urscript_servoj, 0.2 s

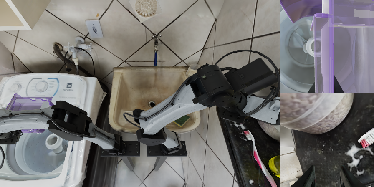R joints -80 65 113 -92 3 41, 27 -325 73, 7 -70 -71, -83 35 -44, 31. L joints 92 108 107 -67 17 -2, 30 562 -126, 27 37 -89, 96 -3 28, 9. Camera -186 -6 511, 54 2 -84, 0 -100 -3
servoj([-1.3909, 1.1373, 1.9650, -1.6133, 0.0575, 0.7237]) # right
rq_move(175) # right
servoj([1.6094, 1.8841, 1.8621, -1.1632, 0.2927, -0.0386]) # left
rq_move(231) # left

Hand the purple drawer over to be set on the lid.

servoj([-1.5757, 1.1662, 1.9447, -1.6050, 0.2147, 0.9368]) # right
servoj([1.7047, 1.9880, 1.8520, -0.9639, 0.3697, -0.0056]) # left
rq_move(255) # left
